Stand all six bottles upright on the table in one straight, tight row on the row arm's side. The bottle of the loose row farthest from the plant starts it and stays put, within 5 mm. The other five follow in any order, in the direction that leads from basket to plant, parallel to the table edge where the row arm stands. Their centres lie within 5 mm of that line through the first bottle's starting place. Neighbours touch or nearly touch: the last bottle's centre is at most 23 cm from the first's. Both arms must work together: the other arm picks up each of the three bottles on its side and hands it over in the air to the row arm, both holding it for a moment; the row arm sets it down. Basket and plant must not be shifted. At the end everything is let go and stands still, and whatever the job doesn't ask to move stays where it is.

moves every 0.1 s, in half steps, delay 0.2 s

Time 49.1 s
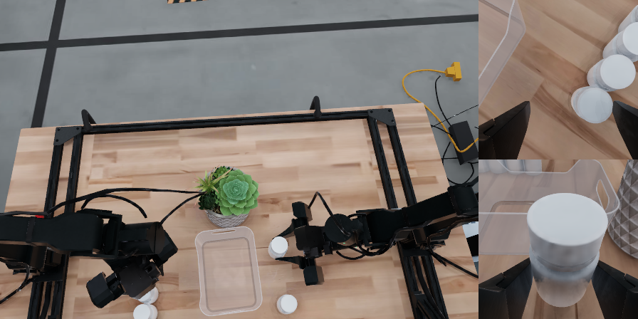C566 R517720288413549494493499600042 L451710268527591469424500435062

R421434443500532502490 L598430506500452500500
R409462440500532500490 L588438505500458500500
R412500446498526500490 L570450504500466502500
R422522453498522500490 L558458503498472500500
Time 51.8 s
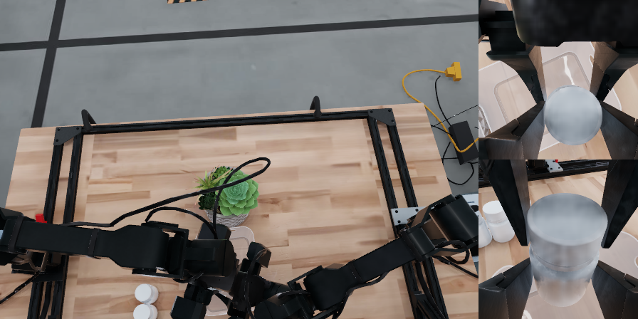C566 R485709270417549527530498595042 L487699268540591487470500404037

L502500502500500500490
hold
hold
hold
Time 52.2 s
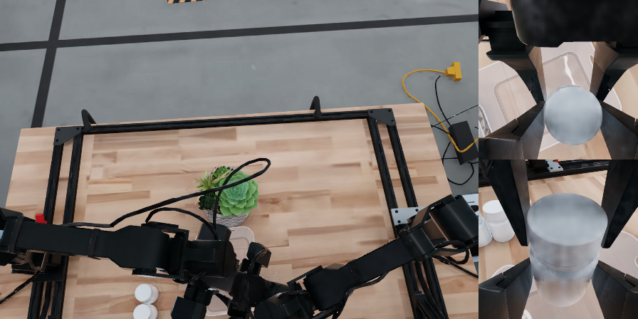C566 R485709270417549527530498596042 L487699268540591488471500404037

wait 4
R500500500500500500518
R500500500500500500518
R500498500500500500523
R502498498500500500511
R519498494500500500506 L482500504
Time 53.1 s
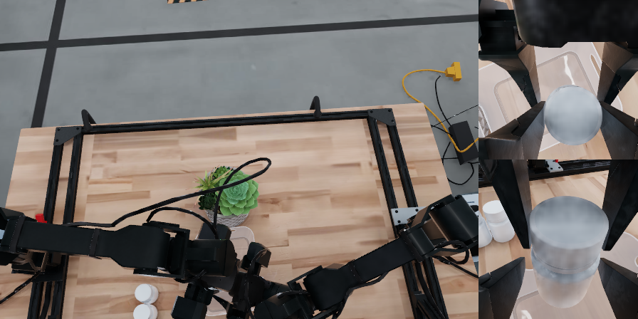C566 R485709270417549527530498595059 L487700268539591488471500404037

R535498489 L465500509
R566500482500498500500 L434502520500510500490
R588500475500496500500 L415504527500518500490
R613514473500490500500 L399518530502538500490
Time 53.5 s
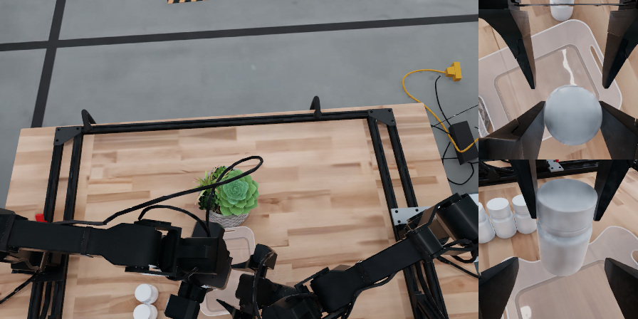C566 R489708268417548527529498596066 L482700270539591488470500405037

R624526476500484500500 L393528529502550500490
R626534477500480500500 L395552529502556500490
R624536476500478500500 L401566528500554500490
R612532481500480500500 L414570523500548502490
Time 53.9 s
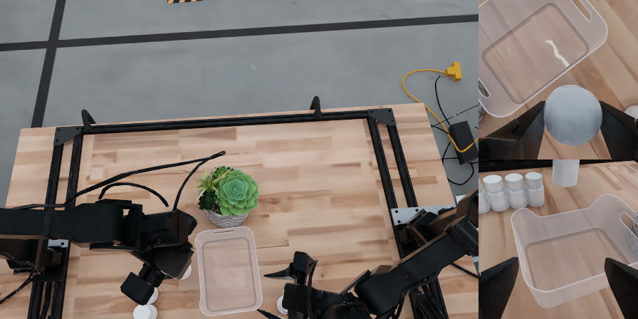C566 R512710263414548520521498598066 L462704276535591478445500416037

R600526482498482500500 L424562516500542500490
R573528488498486500500 L443554507502532500490
R553532490500488498500 L456548498502526500490
R520528496500494500500 L477532492500514498490
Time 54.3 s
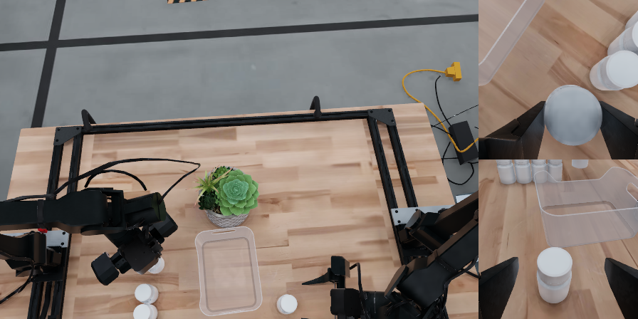C566 R533715259412547508508499600066 L446716280525591468422500438037

R498522498 L489522489498506500490
R492512499 L497510492
R498506500 L500504498
hold
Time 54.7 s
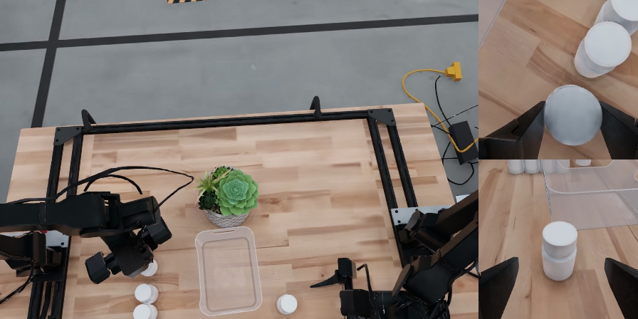C566 R537719258412547504504500600066 L441722279522591466416500445037

hold
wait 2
R490514501 L499504492
R478526502 L499510488
R466540501 L499512486
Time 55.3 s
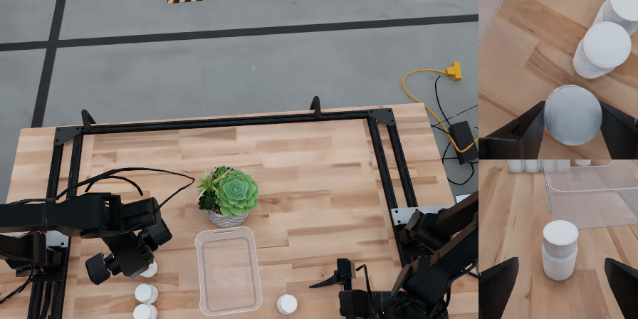C566 R536720258412547504504499600066 L441723278522591466416499445037

R460548501 L501510488
R460544501 L501512492
R462540501 L501510494
R468532499 L498510496
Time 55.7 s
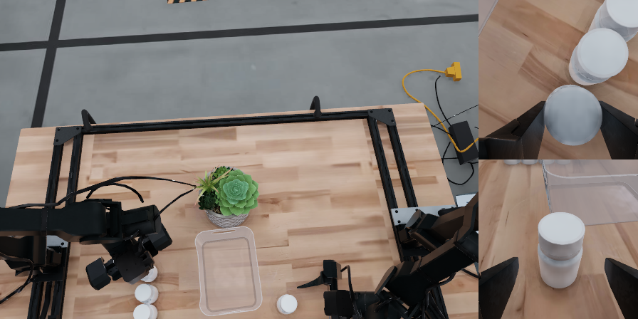C566 R530728259412547504504499600066 L441725276522591465416499445037

R474528500 L500508496
R482518498500500500489 L498508498
R488512497500498500489 L498506498
R494506499500500500466 L500504500502500500526
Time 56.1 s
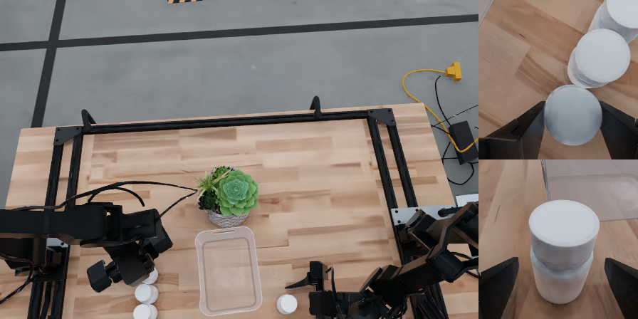C566 R524735259412547504504499600065 L441726275522591465416500445037

R496502500500500500472 L500502500502500500526
R498500498500500500483 L500502500500500500519
R500500500500500500489
R498498500500500500489
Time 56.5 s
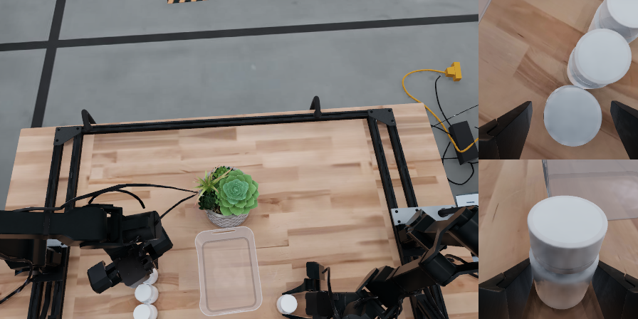C566 R523736259412548504504499600042 L441727275522591466416500445060

R500500498500498500489
hold
R500484502 L495486508
R500466500 L493468511
R498438502500502500490 L497440514500494498500
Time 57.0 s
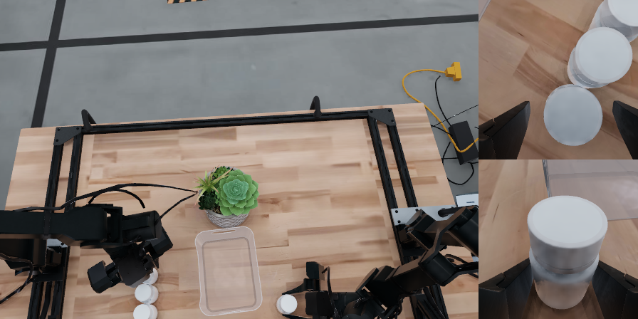C566 R523735259412548504504499600042 L441727275522591466417500445062

R496416504 L499422512500488498500
R483398511500506500490 L533414495500470498500
R473388514500510500490 L562418477498456500500
R444396521500516500490 L589424471498452498500
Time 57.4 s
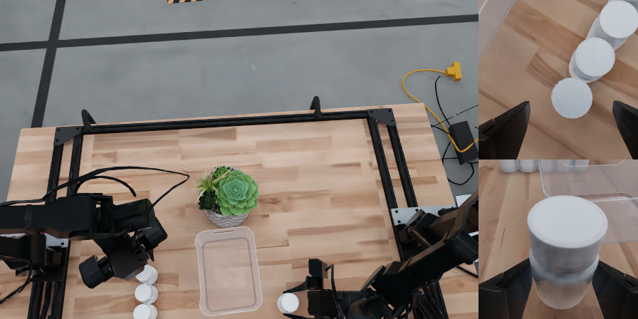C566 R522723259412548505505499600042 L441715277525591467420500440062

R422408523500520502490 L598432478498454500500
R403440526500522502490 L602438485500460500500
R398464523500522500490 L600440486500462498500
R410504524500518500490 L589448490500466498500
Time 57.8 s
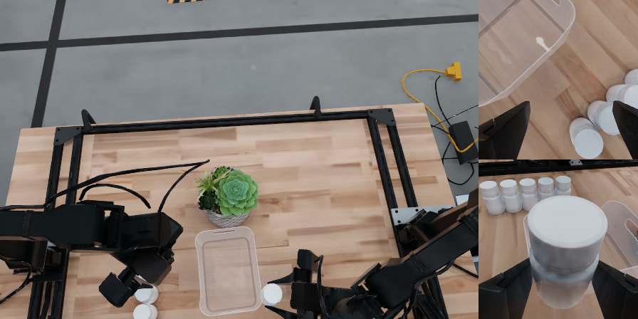C566 R509704263413547515517499599042 L459701272534591476443499418062

R422526523500514500490 L579452491500472498500
R438530521500508500490 L563464493500478500500
R446514516500504502490 L550468496500482500500
R463506511 L534478497500488500500
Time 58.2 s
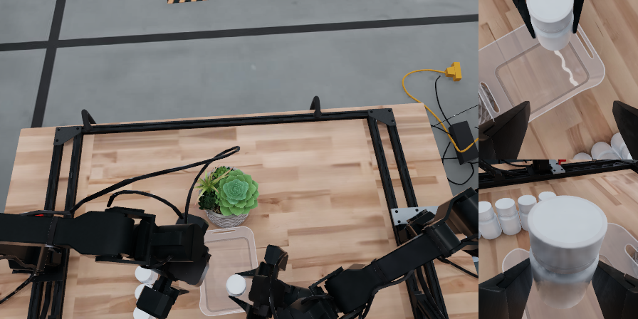C566 R492705268416548525528499596042 L476691270539591485463500407062

R473500508 L526484496500492498500
R488500503 L512492499
R496498502 L504496498
hold
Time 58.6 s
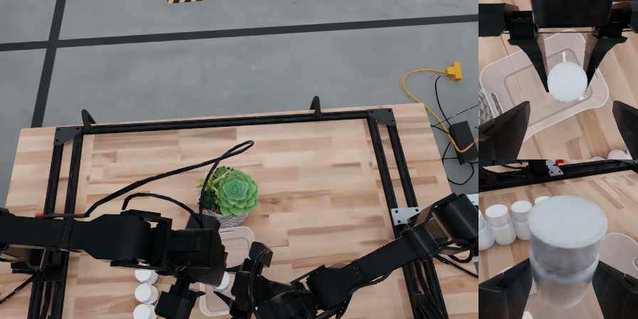C566 R485707270416547526530499596042 L482688270539591487470500405062

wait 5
L508512499
L512524497
L516534495
L518536498
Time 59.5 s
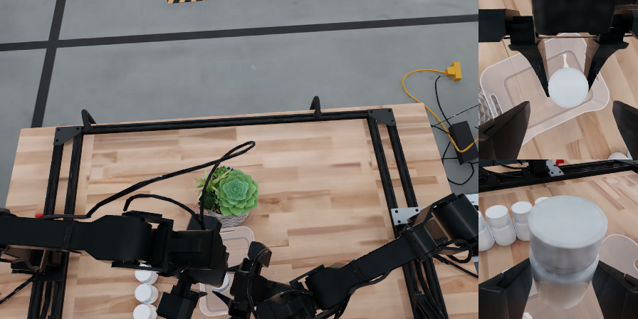C566 R485707270416547526529499596042 L483689269540591488470500405062

L516534497
L512528497
L508518497500500500490
L506512497500500500490
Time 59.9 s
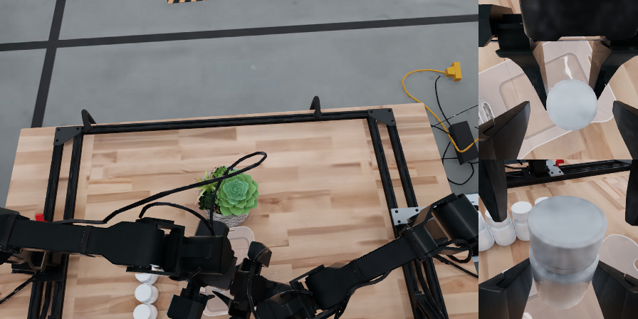C566 R485707270416547526529499596042 L486695269540591488470500405062

L504508498500500502468
L502504500500500502473
L502502500500500500483
L500502500500500500490
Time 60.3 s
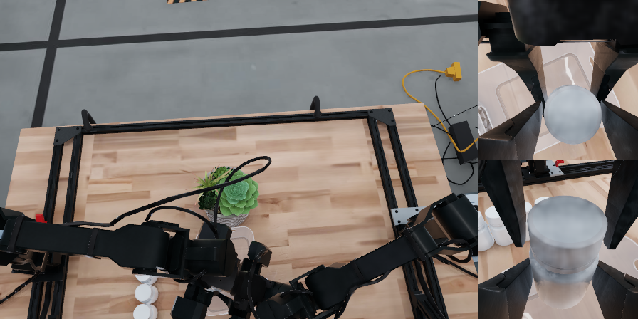C566 R485707270416547526529499596042 L487698268539591488470500405040

L500500500500500500490
L500500500500500500490
hold
hold
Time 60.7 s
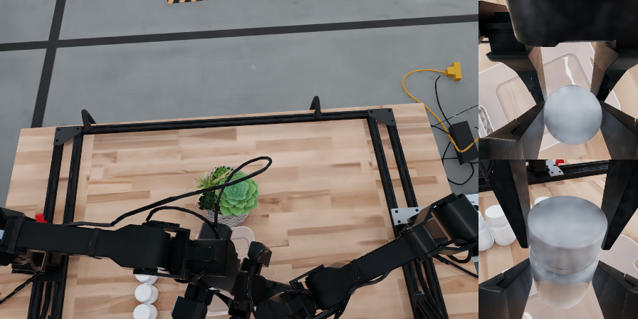C566 R485707270416547526529499596042 L488698268539591488470500405037

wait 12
R500502500500502500519
R502500500500502500519
R502498500500500500522
R502504500500500498511
R518500496500500498506 L484502505
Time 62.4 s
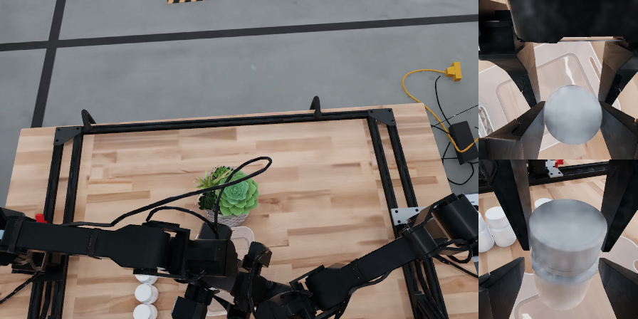C566 R485707270416547527530499595059 L487698268539591488470500405037

R533494489 L469502509
R565494490 L444504519500506500490
R587494493 L427504528500512500490
R591492516 L412512539500528500490
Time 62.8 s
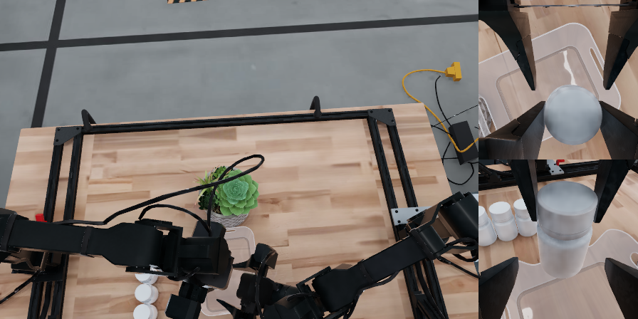C566 R490706268416548526529499596066 L483698270539591488470500404037

R585496535 L404516546500542500490
R569498544 L403530552500550498490
R555498539 L407540554502554498490
R536500525 L413552553502552500490
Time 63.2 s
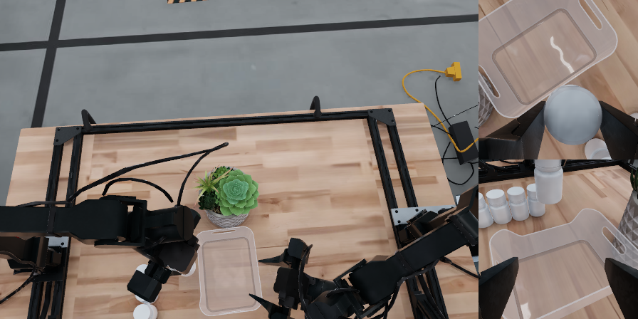C566 R507704272416547526529499596066 L465701278536591479451500413037

R525500518 L420558547502550500490
R513500509 L435558537500542500490
R506500503 L446558525500538500490
L461550511500530498490
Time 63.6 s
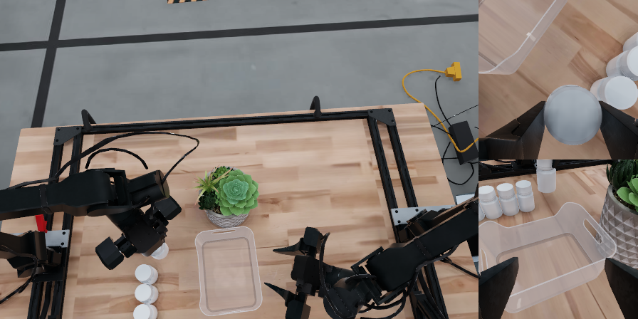C566 R513703277416547526530499596066 L448711288527591469424500435037

L472546502500522500490
L486534495500512500490
L495522492
L499510494
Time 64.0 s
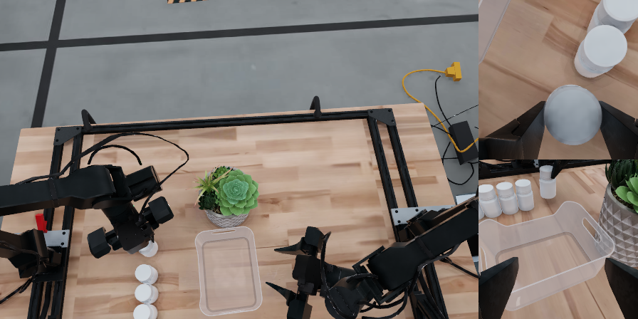C566 R514704277416547526529499596066 L441720290520591464413500451037

L500504498
hold
hold
hold
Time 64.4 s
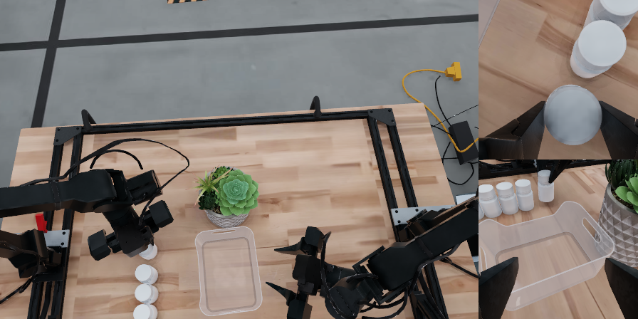C566 R514704277416547526529499596066 L440723289520591464412500452037

hold
L499506492
L499510486
L499514486
L503512488
L503510490
L501508492
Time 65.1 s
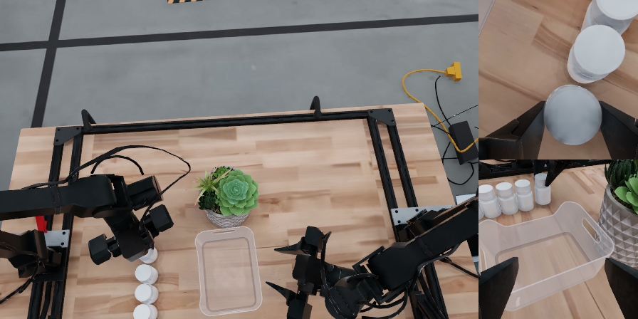C566 R514703277416547526530499596066 L440725287520591464412500452037

L500508496
L500508498
L500504500500502500526
L500502500500502500526
